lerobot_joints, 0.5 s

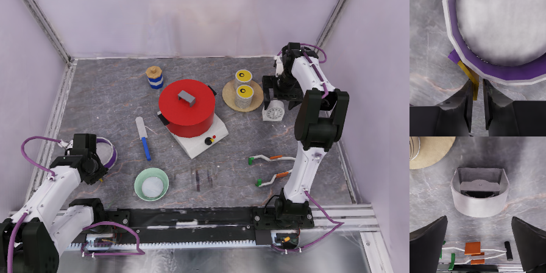R joints -5 120 101 -62 0 -2, 408 -338 96, 16 1 -99, -4 -100 -2, 87. L joints 1 54 22 -39 -16 -37, 162 333 28, 33 27 -91, 64 -77 1, 14. Camera -150 -31 903, 47 -2 -88, -2 -100 1
{"right_j1.pos": -5.1, "right_j2.pos": 119.7, "right_j3.pos": 100.6, "right_j4.pos": -62.4, "right_j5.pos": -0.4, "right_j6.pos": -1.6, "right_grip.pos": 100, "left_j1.pos": 1.0, "left_j2.pos": 53.6, "left_j3.pos": 22.4, "left_j4.pos": -38.8, "left_j5.pos": -16.3, "left_j6.pos": -37.1, "left_grip.pos": 16}

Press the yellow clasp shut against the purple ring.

{"right_j1.pos": -5.1, "right_j2.pos": 119.7, "right_j3.pos": 100.6, "right_j4.pos": -62.4, "right_j5.pos": -0.4, "right_j6.pos": -1.6, "right_grip.pos": 100, "left_j1.pos": 0.8, "left_j2.pos": 53.2, "left_j3.pos": 23.0, "left_j4.pos": -37.4, "left_j5.pos": -19.4, "left_j6.pos": -37.0, "left_grip.pos": 17}
